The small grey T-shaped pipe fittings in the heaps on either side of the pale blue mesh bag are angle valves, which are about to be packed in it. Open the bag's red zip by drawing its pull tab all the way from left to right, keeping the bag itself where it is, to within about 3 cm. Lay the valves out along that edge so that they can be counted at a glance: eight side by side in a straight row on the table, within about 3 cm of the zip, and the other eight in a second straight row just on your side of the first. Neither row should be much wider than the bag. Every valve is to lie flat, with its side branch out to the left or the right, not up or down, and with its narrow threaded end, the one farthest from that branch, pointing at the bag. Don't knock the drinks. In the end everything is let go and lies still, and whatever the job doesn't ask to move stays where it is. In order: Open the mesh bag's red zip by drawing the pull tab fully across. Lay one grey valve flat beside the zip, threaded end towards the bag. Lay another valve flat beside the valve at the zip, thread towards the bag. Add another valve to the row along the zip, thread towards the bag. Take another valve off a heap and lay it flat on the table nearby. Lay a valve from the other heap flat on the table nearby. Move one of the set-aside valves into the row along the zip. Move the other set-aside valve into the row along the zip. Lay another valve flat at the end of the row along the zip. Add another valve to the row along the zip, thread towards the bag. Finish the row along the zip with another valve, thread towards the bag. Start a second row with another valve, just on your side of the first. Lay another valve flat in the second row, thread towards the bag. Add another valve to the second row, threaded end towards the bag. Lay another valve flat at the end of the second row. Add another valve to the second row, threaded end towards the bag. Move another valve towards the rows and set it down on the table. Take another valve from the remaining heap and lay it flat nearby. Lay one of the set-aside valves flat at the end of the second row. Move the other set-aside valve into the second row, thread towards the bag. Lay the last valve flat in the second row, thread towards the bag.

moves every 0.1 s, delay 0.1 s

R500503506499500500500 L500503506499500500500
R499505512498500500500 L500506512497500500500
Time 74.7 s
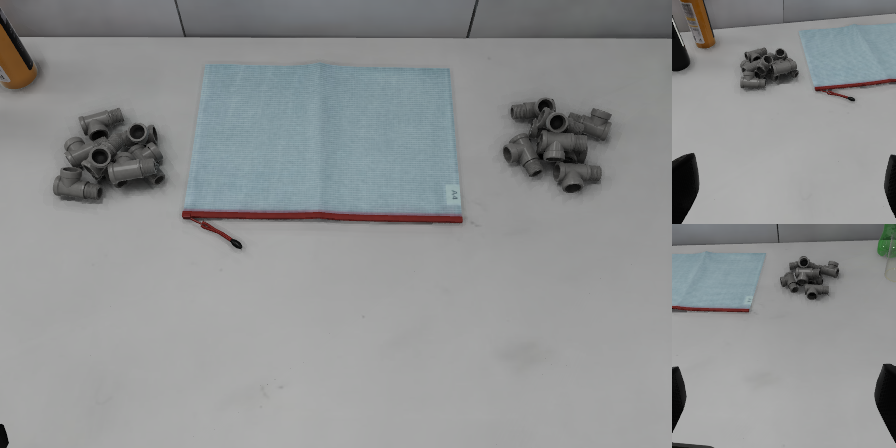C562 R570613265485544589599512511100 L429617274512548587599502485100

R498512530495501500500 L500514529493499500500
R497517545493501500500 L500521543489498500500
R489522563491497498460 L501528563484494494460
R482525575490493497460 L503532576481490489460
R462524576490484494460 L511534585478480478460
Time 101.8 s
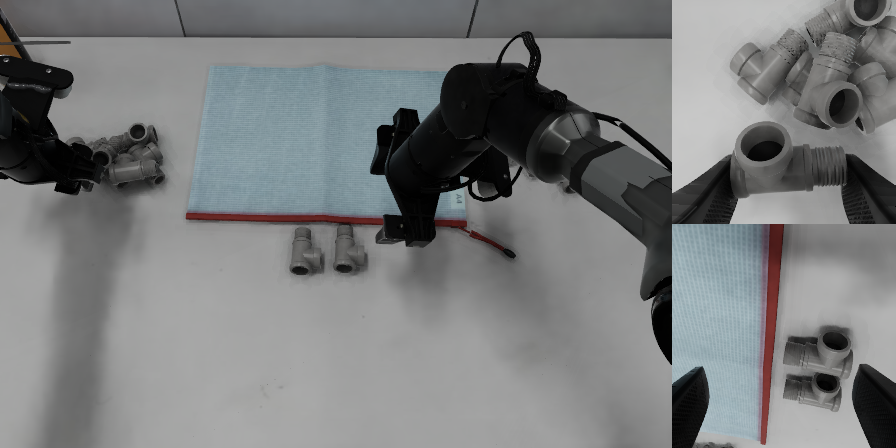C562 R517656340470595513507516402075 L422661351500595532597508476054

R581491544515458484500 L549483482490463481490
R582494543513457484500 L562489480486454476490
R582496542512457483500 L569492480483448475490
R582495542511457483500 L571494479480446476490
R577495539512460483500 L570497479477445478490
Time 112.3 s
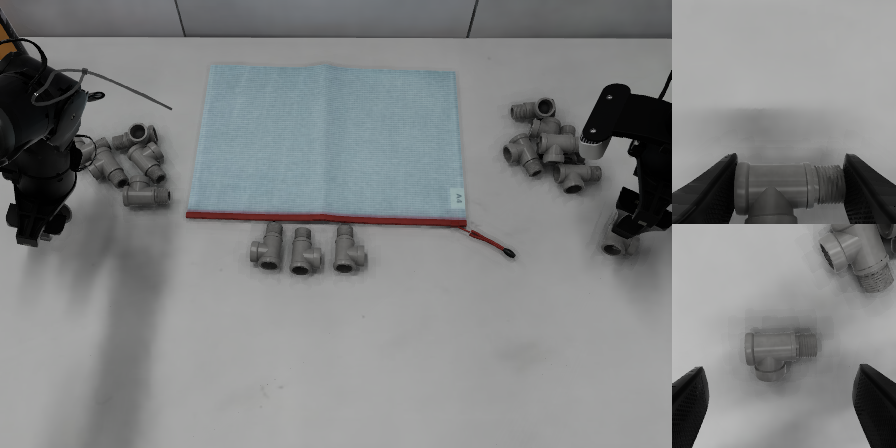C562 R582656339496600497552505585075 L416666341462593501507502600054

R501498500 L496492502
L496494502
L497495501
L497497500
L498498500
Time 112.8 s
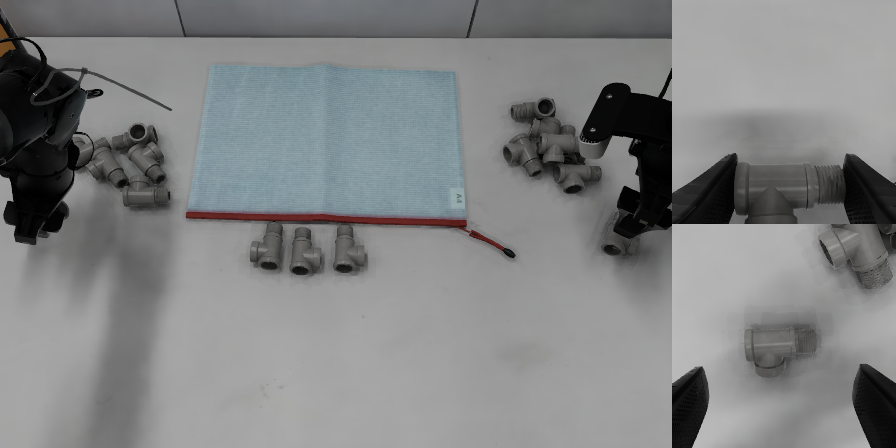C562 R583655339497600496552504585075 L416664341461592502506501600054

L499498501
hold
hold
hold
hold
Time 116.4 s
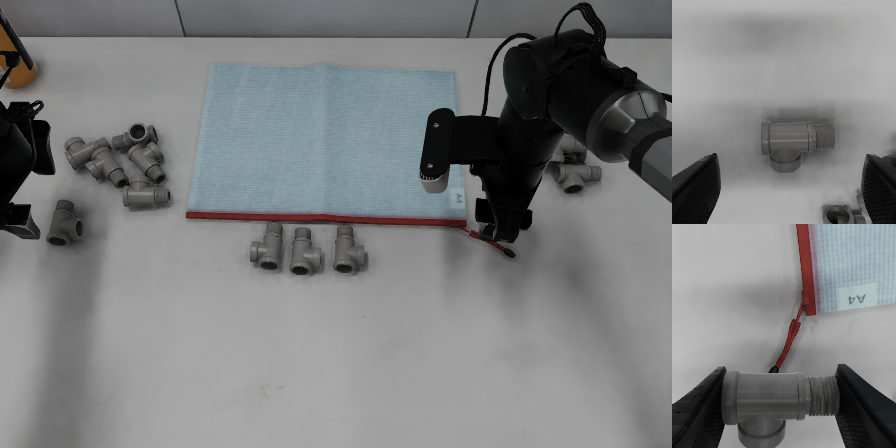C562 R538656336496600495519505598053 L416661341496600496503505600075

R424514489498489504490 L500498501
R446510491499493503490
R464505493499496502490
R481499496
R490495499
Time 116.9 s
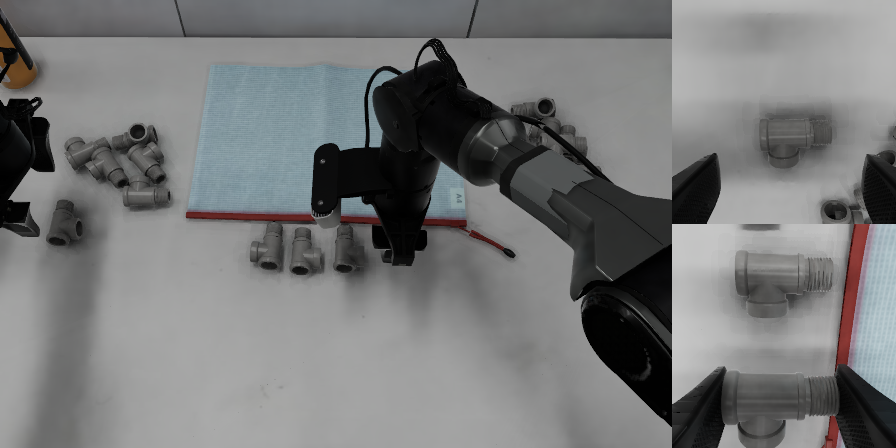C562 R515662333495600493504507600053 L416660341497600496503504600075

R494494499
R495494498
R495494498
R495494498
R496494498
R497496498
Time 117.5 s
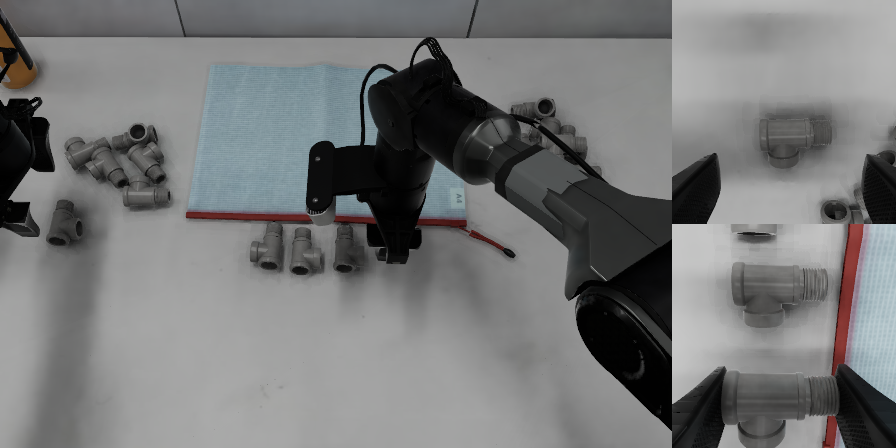C562 R514662333494600493505507600053 L416660341497600496503504600075

R498497498
R498498499
hold
hold
hold
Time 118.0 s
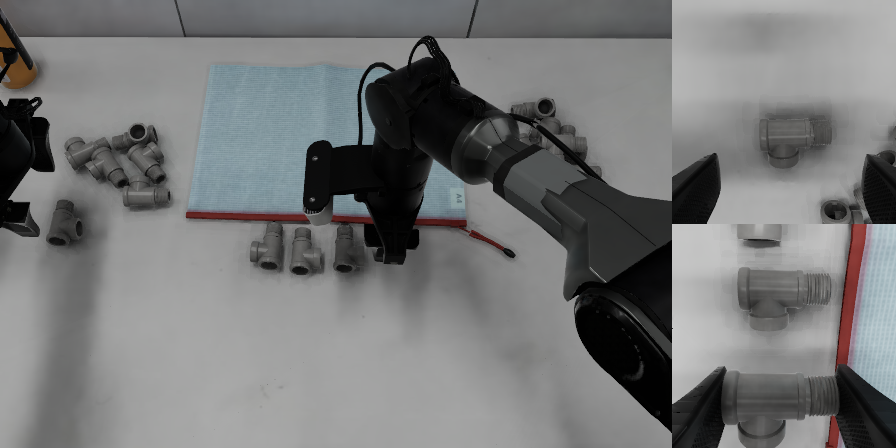C562 R513661333494600493505508600053 L416660341497600496503504600075

hold
R499503500502499500490 L503505502500498500500
R498506500503498499490 L505509504500497500500
R498517500503498499490 L505524504500497500500
R499527501503499499490 L505538505
R501531502 L505543503
R502533502 L504542500
R502526502 L504531499
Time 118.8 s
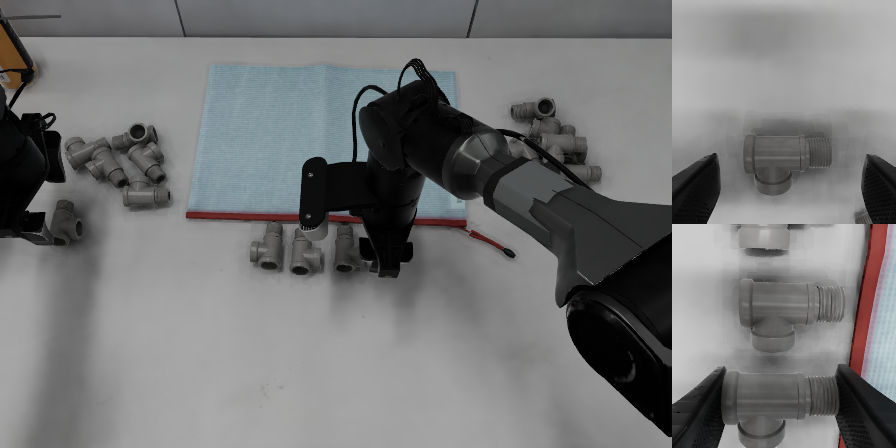C562 R512667332494600494504506600053 L416670342497600496501504600075

R502518502 L504522500
R502512502 L504513499
R502510502 L504509498
R502509501501499499514 L504508498
R503509501501499499507 L504508497
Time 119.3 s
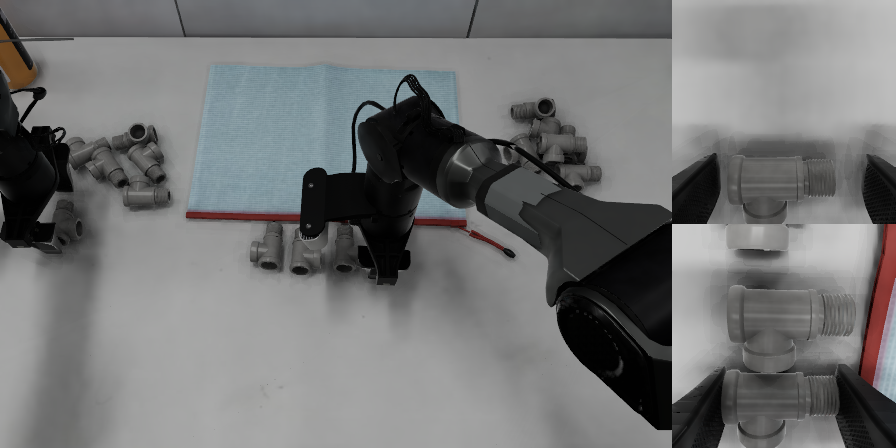C562 R512671332494600495505506600054 L416675343496600497501503600075

R503508501 L504508497499499500460
R503508501 L504508497499499500460
R503501501 L503507498500499500460
R502493500 L502506499500500500460
R502475500 L502500499500500500460
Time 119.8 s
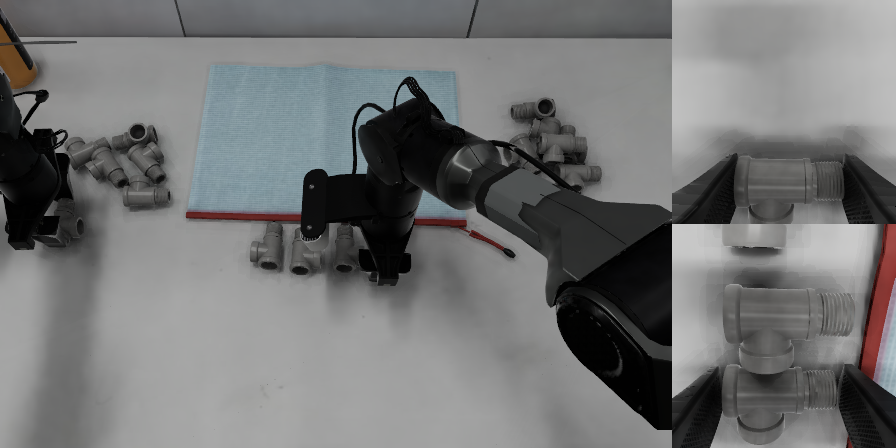C562 R512672332494600496504505600060 L417675343496600496500504600053

R502457501500501499500 L502494499500500500460
R512452506503509499500 L502478499
R523456510505518498500 L502463499
R541471519509533498517 L509454499
R556482526511545499517 L516452499
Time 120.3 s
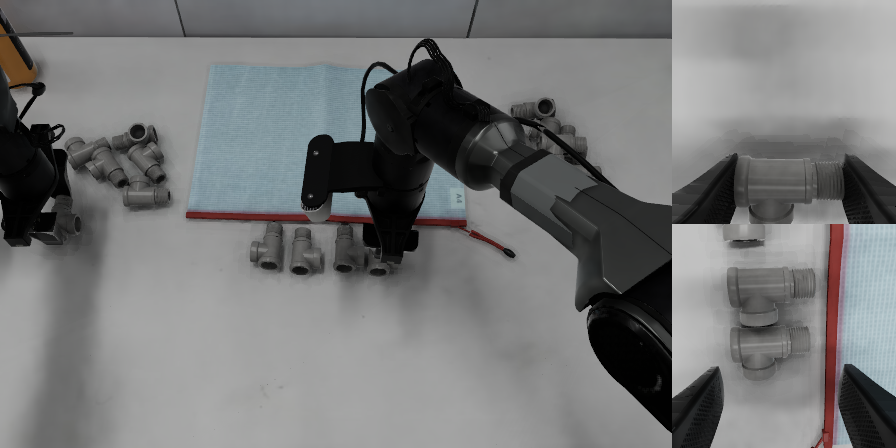C562 R515658334495600500515500599064 L417670342497600496500504600053

R567489531513553502508 L539465495501501500490
R569491535517556504500 L557477491500502501490
R568490536519556508500 L574488488500503501490
R567489536520556510500 L581495485
R567489536521554513500 L579502484500502501490
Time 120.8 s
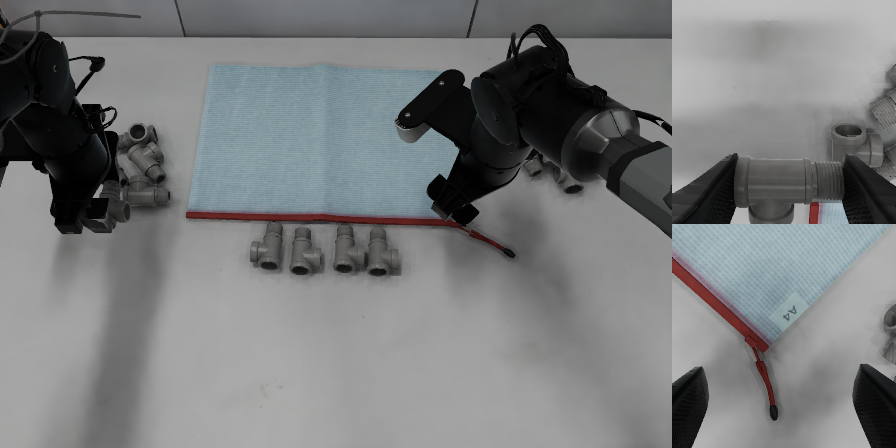C562 R541654344501598521578486561076 L439661339497600496503504600053

R567489536522553515500 L576507485
R559490532521546515500 L558509490501501501490
R551490528519539515500 L543507496
R533491519513525510500 L522501502
R520493512508515506500 L507498505
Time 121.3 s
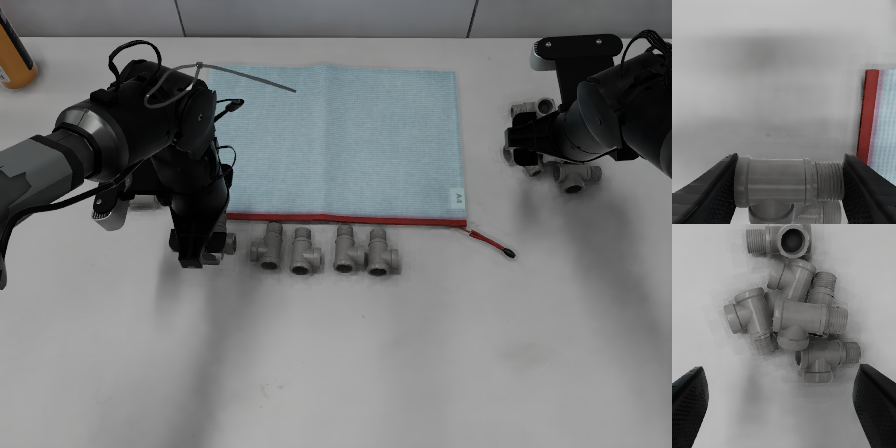C562 R566652355507590544600494495076 L466665332496600495505506600053

R510495506505507503500 L501496506
R505496504503503501500 L499496506
R503496503 L499496506
R503496502 L499496506
R503496502 L499496504
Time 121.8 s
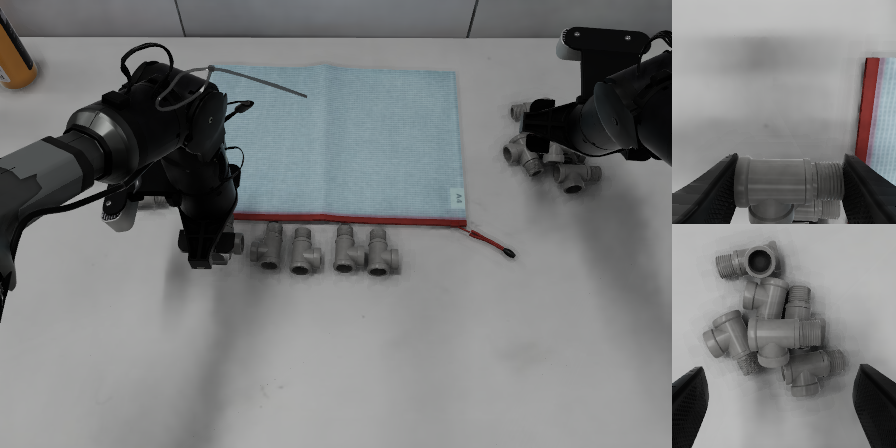C562 R568651357509588547599498485076 L467665332496600496505504600053

R503496502 L499498502
R502496502 L499499501
R502497502
R502498501
hold
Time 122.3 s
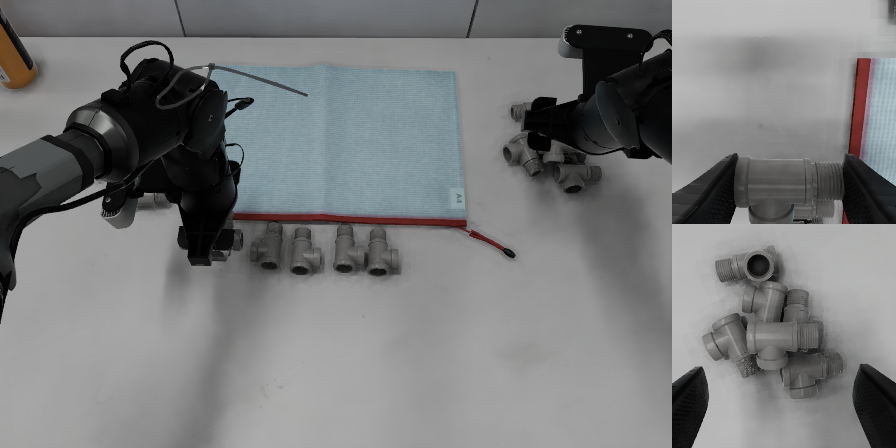C562 R569650357509587548599498485076 L467665333496600497505504600053

hold
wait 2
R501505501500502502500 L498502502498500500490
R502509502501504503500 L496505502495499500490
R504523509500505503500 L496516501494499500490
R504537515499504503500 L496527497494499500490
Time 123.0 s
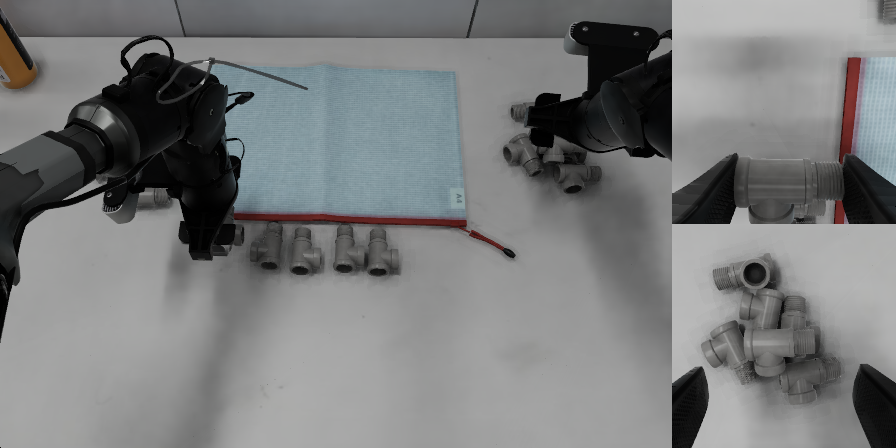C562 R570650358508586550599500483076 L467665334496600496504504600053

R505543518 L498530496495500500490
R504540519 L500529496
R502527515 L501522496
R501517510 L500516495
R500509506 L500510495
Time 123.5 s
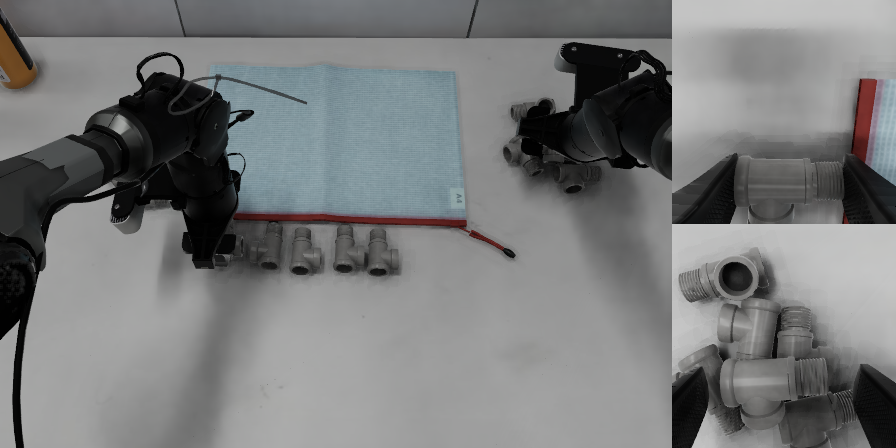C562 R572665364508587548598502480076 L466674335495600493503507600053

R500505503 L500508495
R500505502 L500507495498500500514
R499505501 L500506494498500500507
R500505501500500500460 L499506494
R500505501500500500460 L499506494
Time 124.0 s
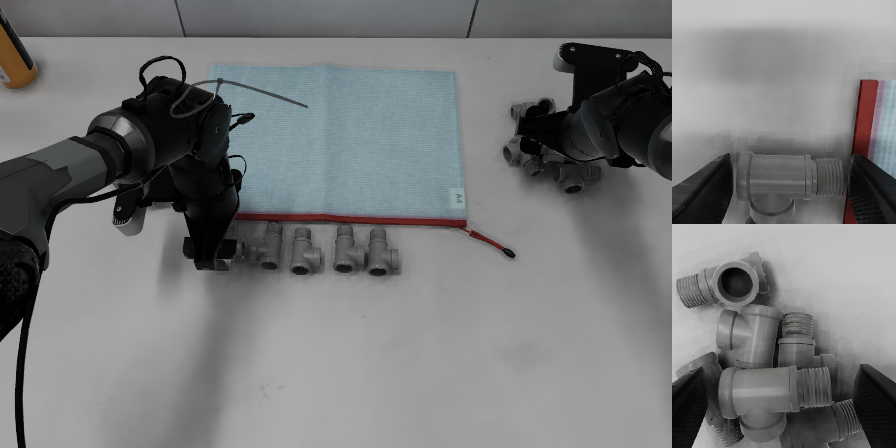C562 R572665365508587549598502480068 L466675335495600493503507600061

R500505500499500500460 L500498495
R500505499499500499460 L500491496
R500497497499500499460 L499473497
R499489494499500500460 L499456499499502500500
R493475487496496497490 L493451507502511499500
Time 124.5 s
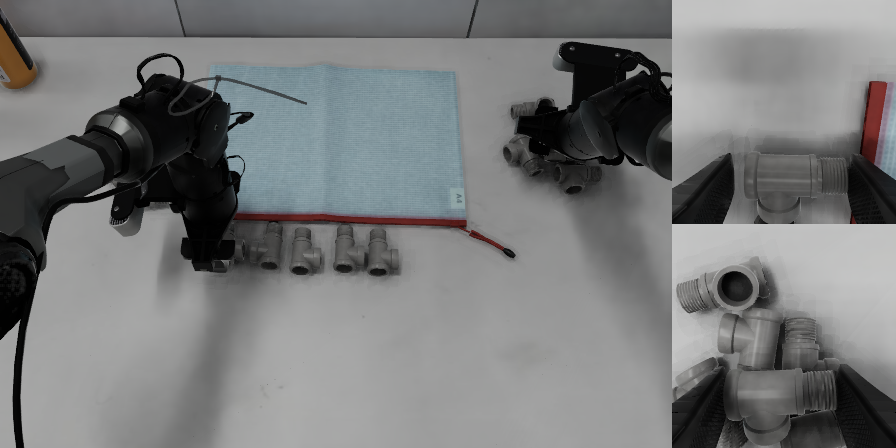C562 R572665365508586550598502480054 L466672334495599491503509600060

R488462479494491495490 L487455512504520498500
R474465473489479491490 L476471520505537498518
R460473469484468488490 L467482526505549500518
R449485464480458486490 L461488531506558501510
R445491460477452486490 L459491532506562502500
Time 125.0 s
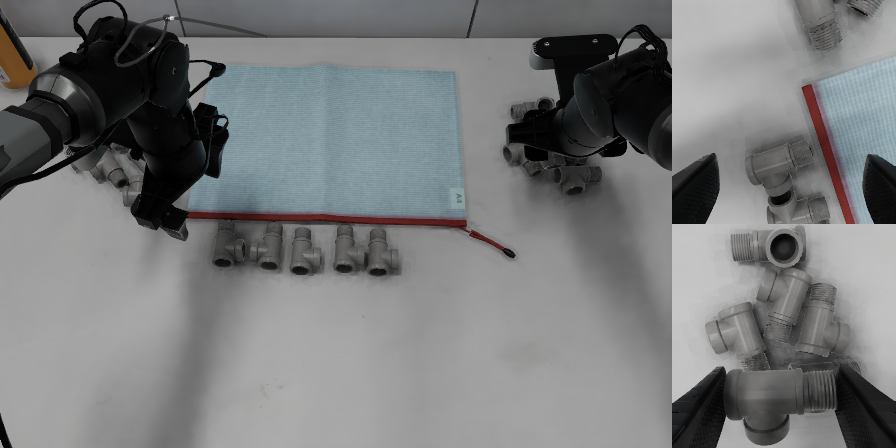C562 R564657357507592538599490505054 L459659341496600498544503590077

R445492459477449488490 L458493533506563504500
R445493458476447491490 L459495533506563505500
R445500457477446494490 L465495529506554505500
R445504456478446497490 L471495524506545504500
R447510458481449501490 L481496516504528503500
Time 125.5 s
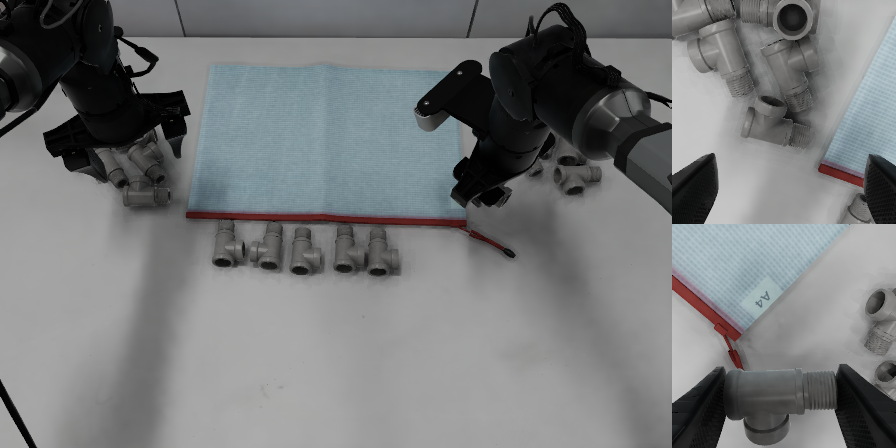C562 R540655343502600508562492578054 L442657354497600509597501523078

R450514460484452503490 L490496511503516502500
R462513469488463504490 L497497507502506501500
R473509477491474504490 L499497506502503501500
R485502486495486503490 L499497505
R492498491497493501490 L499497504
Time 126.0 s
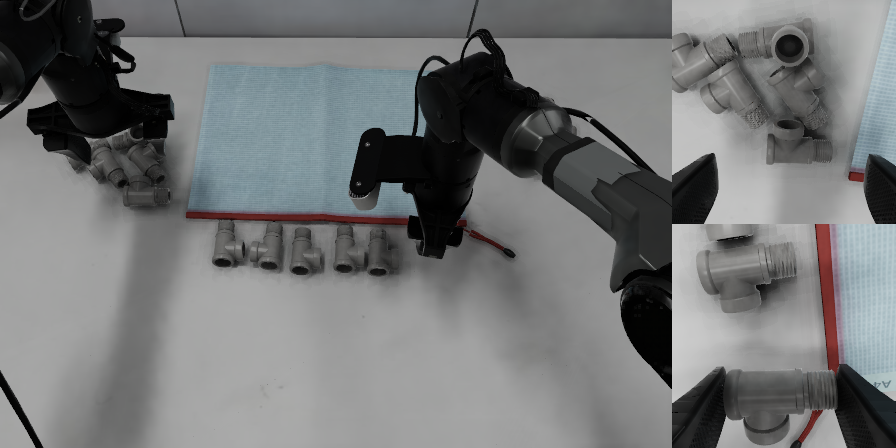C562 R526661334497600493521507598054 L440657355498599510600501510078

R495496493498497501490 L499497504
R495496493498498501490 L499497504
R496496493 L499498503
R496496493
R497496494
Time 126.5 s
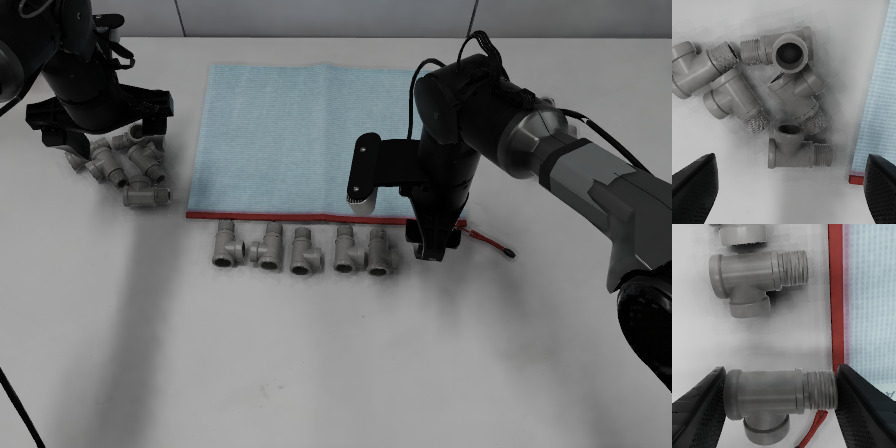C562 R525661333497600492517508598054 L440657356497599512600501509078

R498497496
R499497498
R499497500
R500498500
hold
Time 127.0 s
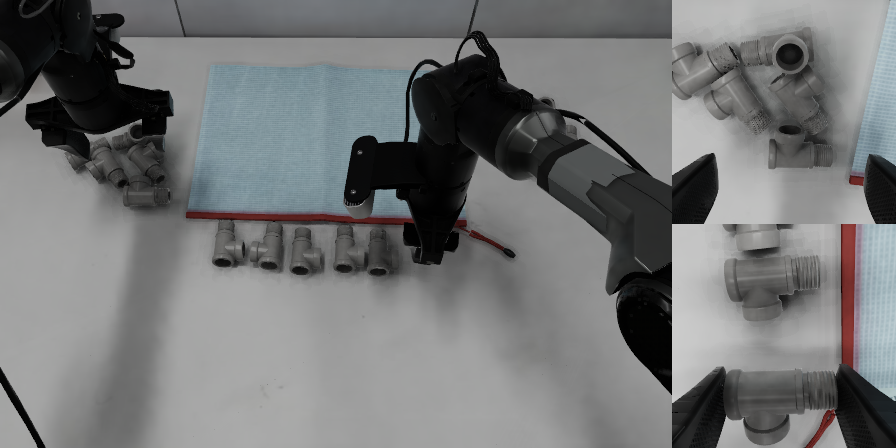C562 R524661332497600491516510598054 L440657356497599512600502509078

hold
hold
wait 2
R498503500498499501490 L505500493498501500500
R495507500497498503490 L510500485496502500500
R496517501496498502490 L511510482493503500500
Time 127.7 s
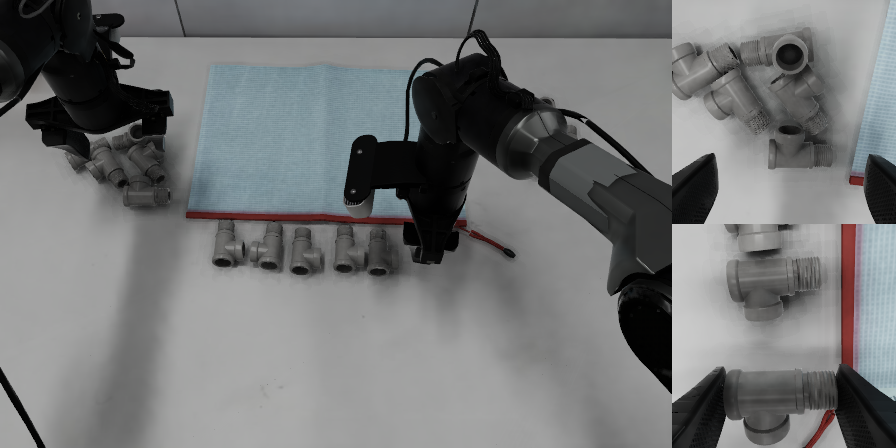C562 R524661332496599490515510598054 L440657356497599511600502509078

R498529501495499501490 L511519482491503500500
R500532502496500500490 L508532487492502500500
R500531503 L505545489493501500500
R501523505 L504546492495500500500
R502517504 L504540496
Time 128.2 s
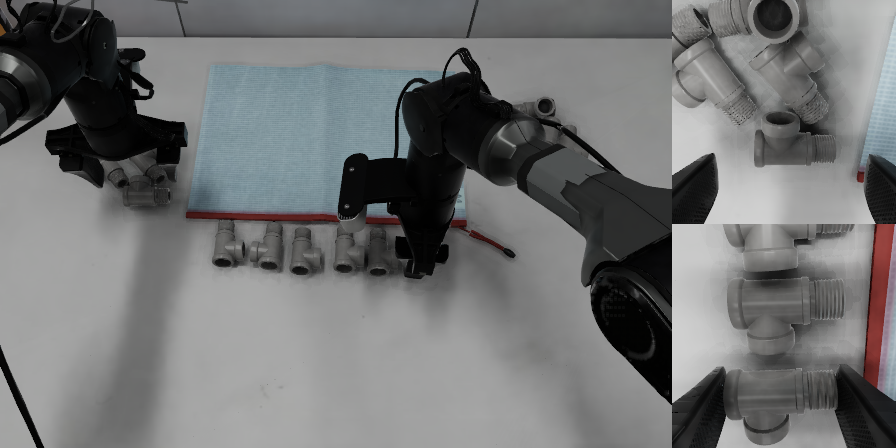C562 R522669331495599485513516598054 L441668352496600503600504506078

R502512503 L505526497
R503510503 L505515497
R503509503500501500514 L504507497
R503508502500501500507 L504504497
R503508502 L504503496
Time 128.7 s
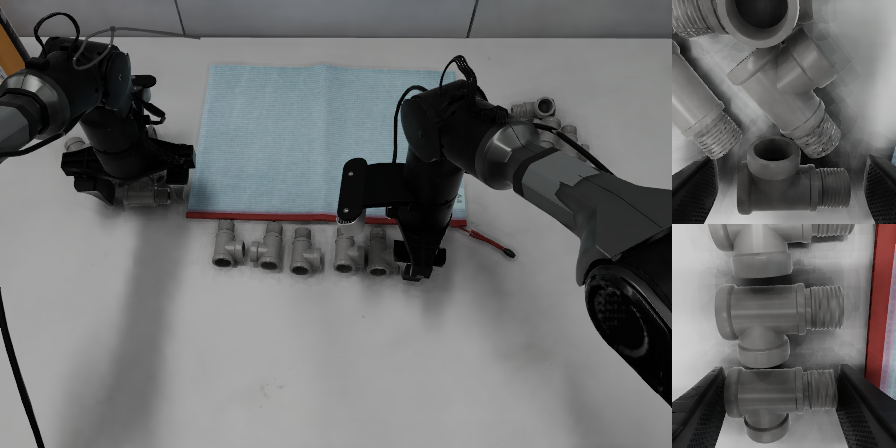C562 R522671331495599485513515598059 L442676352496600503600504505078

R503509502 L504503496
R503500502 L504503496498500499460
R502491502 L504503496498500499460
R503472504502500501500 L503503496499500499460
R503455507506499503500 L503502497499500499460
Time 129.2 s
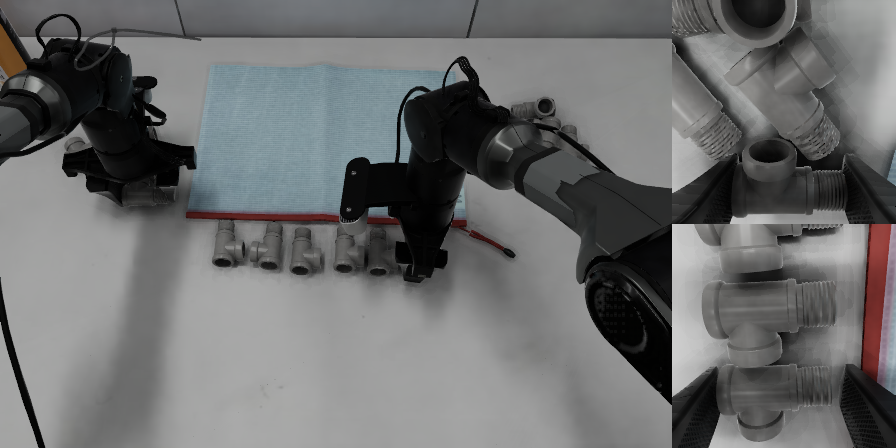C562 R523671332494599486514515598061 L442677352496600503600503505053

R516453518509495502500 L503496497499500499460
R527459528510491501500 L502489497499500500460
R546475541510485498515 L502473497499499500490
R561487549510480495515 L501457498
R569493555510477493508 L504453497501487499490
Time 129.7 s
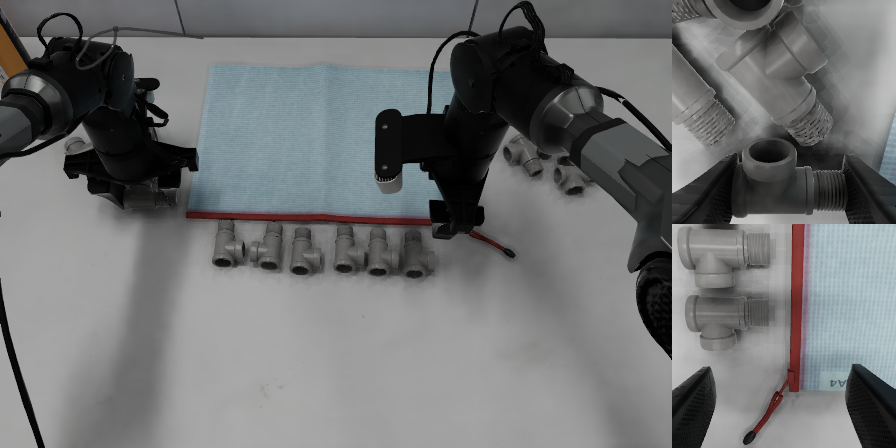C562 R532658342492600497503503600071 L443674350497600500600503505054

R571498556509476492500 L508456496502477499490
R562499548508479493500 L514471488502459499490
R553499540507481494500 L519483483501448499490
R534499525505487495500 L521490478501439498490
R520499515503492497500 L522494478501436498490
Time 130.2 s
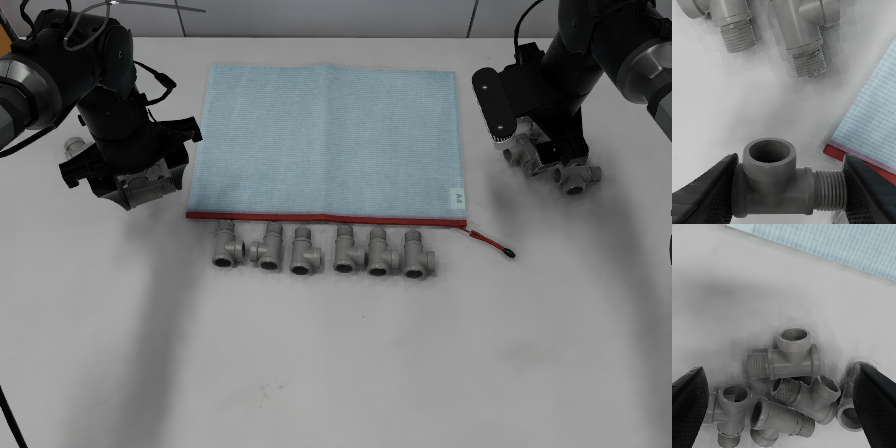C562 R559657363498600509473491596076 L449664343497600497583504555054

R507498506502496498500 L523497480501436498490
R502498503 L523499481501436498490
R501498502 L519500485501446498490
R501498501 L515500489501456499490
R501498501 L508498496502473499490
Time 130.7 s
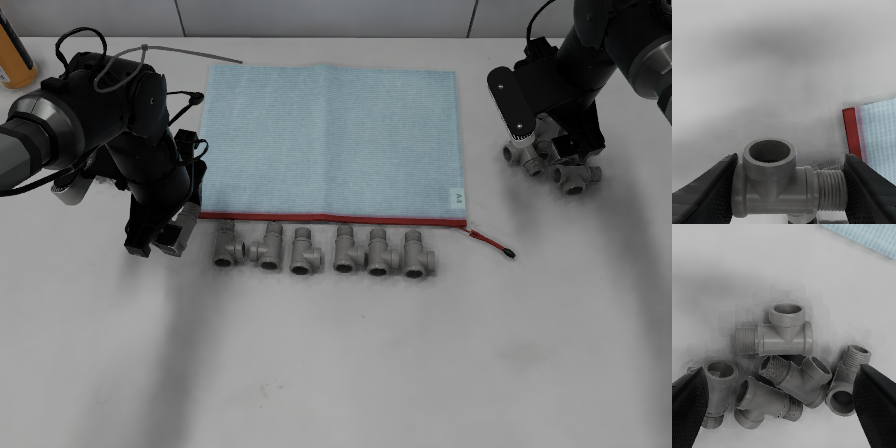C562 R561658364498600510470490595076 L457665334499600494523506597054

R500498502 L503495500502485499490
R501498501 L500494503502494499490
R501498501 L499493504502497499490
R500498501 L499493504502498500490
R500498501 L499493504
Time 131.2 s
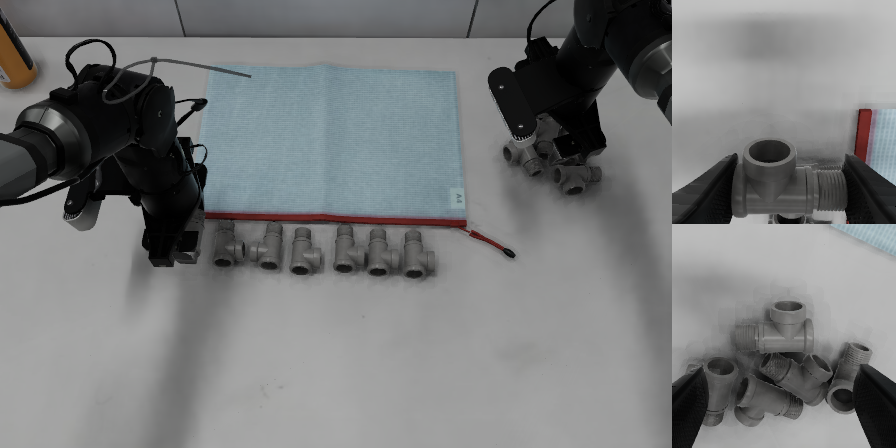C562 R561658364499600510469491595076 L459666333501600495506505600054

R500498501 L499494503
R500498501 L499496503
L499497503
L499498502
L499499501
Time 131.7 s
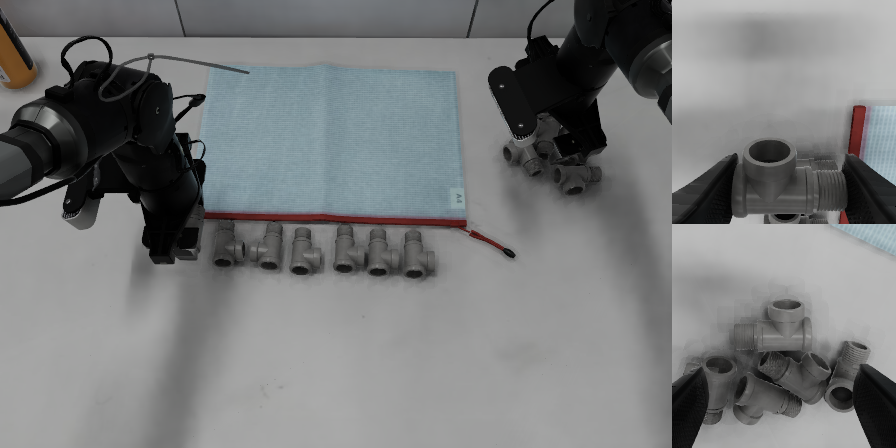C562 R561657364499599510469490595076 L459665333501600496504504600054

hold
hold
R499504499498501500500 L497504501500499500490
R498509499497501500500 L496507501500497500490
R498523499495501499500 L496519501
R498537499493501499500 L497530501
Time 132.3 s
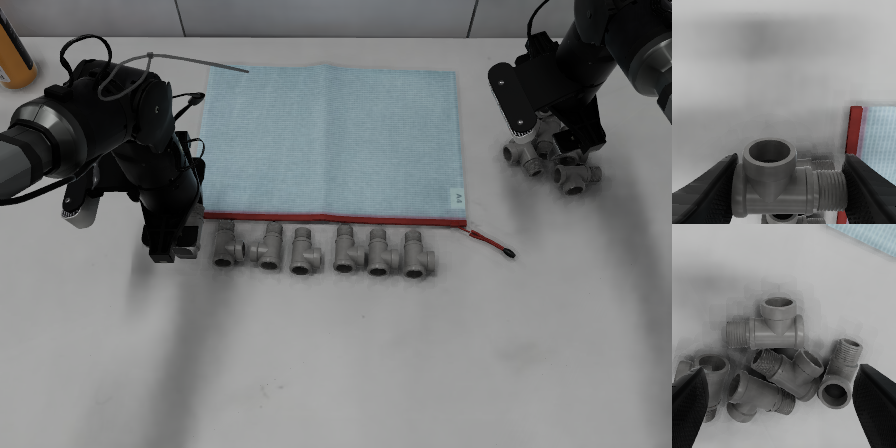C562 R561658366499599511469489595076 L459665334501600497503503600054

R498542498494501499500 L498536499
R498539499496500500500 L498536498
R498528500 L499527498
R499520500 L499519498
R499513498 L499513497
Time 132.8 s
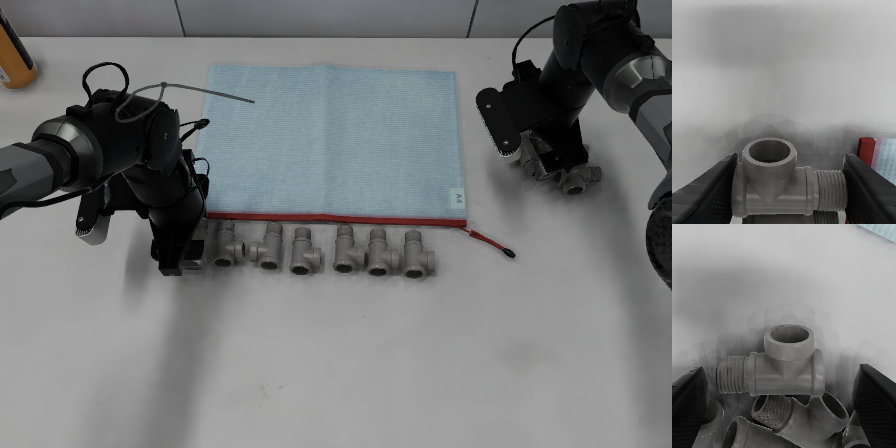C562 R561670366500600506470494595076 L458675335501600498502502600054

R499510497 L499510497
R500509496 L498509496498500500514
R500508496 L498509496498500500507
R499508496498500500460 L498509496
R499508497498500500460 L499509496
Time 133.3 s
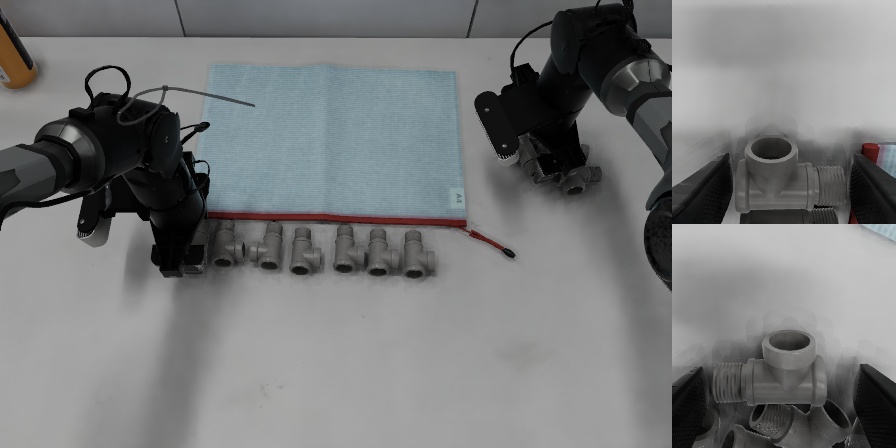C562 R561671366500600506470494595068 L458676335501600497502503600061

R500507497499500500460 L499500496
R500506498499500500460 L500492497
R499500497499500500460 L500474498499501500500
R500493497499500500460 L500457499500503500500
R500477496500501500490 L498457502501514500500
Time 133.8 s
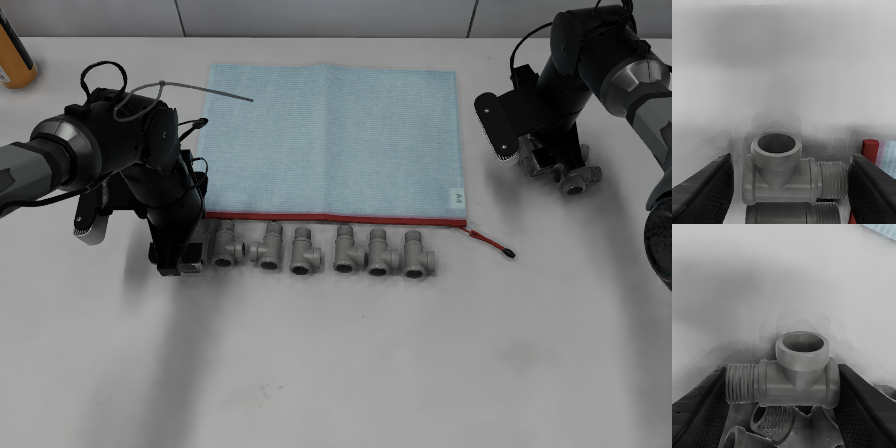C562 R561671366500600506470494595053 L458672334501600497502503600060

R499461495502502500490 L496466503501525501500
R496455492503513502490 L494483506501542503500
R493455491504523504490 L492493509502553504500
R488469486501539506490 L492498512503561504500
R485481481498550507490 L491502513502564505500
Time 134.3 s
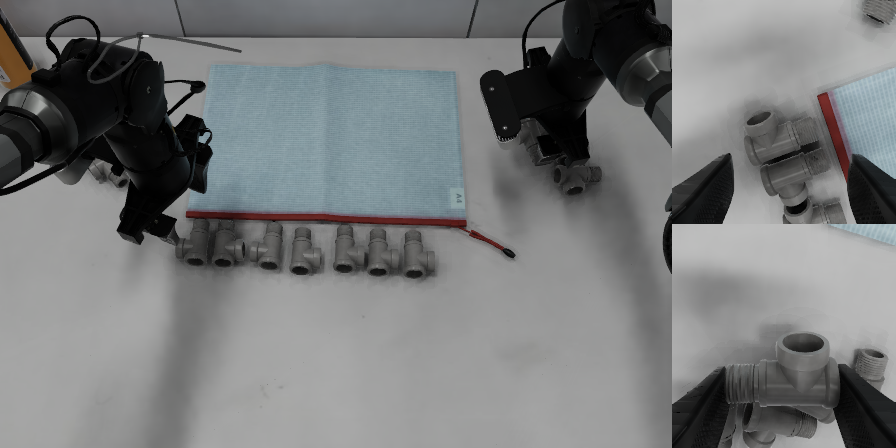C562 R560661364498600509492491599053 L457660338499600502554499584060

R483488478497558507490 L491504513501565505500
R482489477496562507490 L491504512501565506500
R482488478497563507490 L491503512500565506500
R483487478498563506490 L492503513500565506500
R483488478498564505490 L492503513500565506500
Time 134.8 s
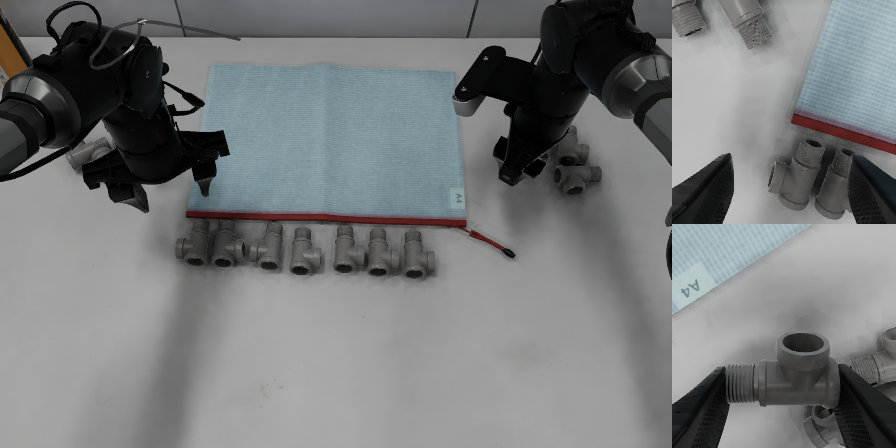C562 R554661355497600505564498577053 L454661343497600507598502517060

R483488479498564505490 L492503513499565506500
R482488479498564505490 L492503513499564507500
R482488478498564505490 L492503513498564507500
R481488478497564505490 L492503513498564508500
R481488479497564504490 L491503513497565508500
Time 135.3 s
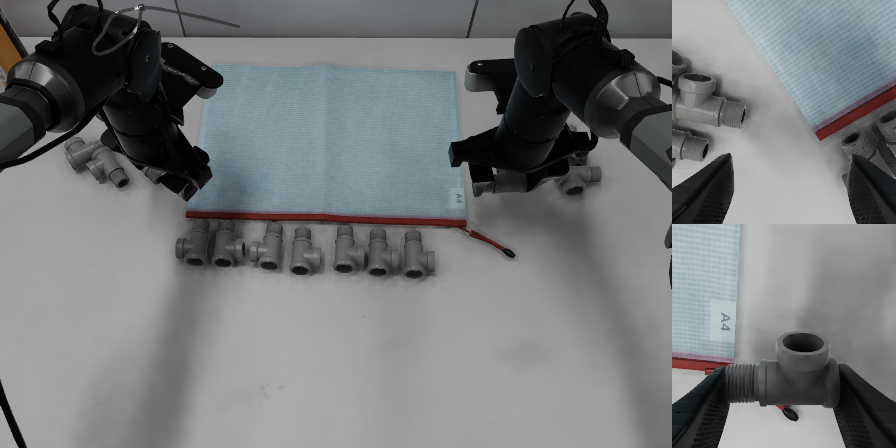C562 R548660346498600503600503496053 L452661349497599510574509433060

R481488479497564503490 L491504513497565508500
R482489477496564502490 L492503513496565508500
R482491477495564501490 L492503513496564509500
R482493476495564500490 L492503513495564509500
R483497477494560499490 L492504511495559509500
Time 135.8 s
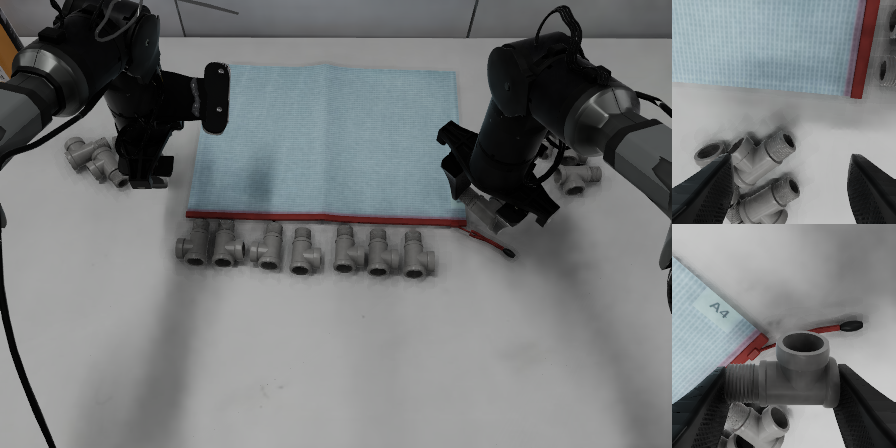C562 R541660338499600500558501419053 L449661356496599511491511401060

R484501478494556498490 L492504510495554508500
R488500484495542498490 L494504506495539506500
R491499489497529498490 L496504503496526504500
R494497494498515499490 L498504500497513503500
R497496496499507500490 L498504499498506502500
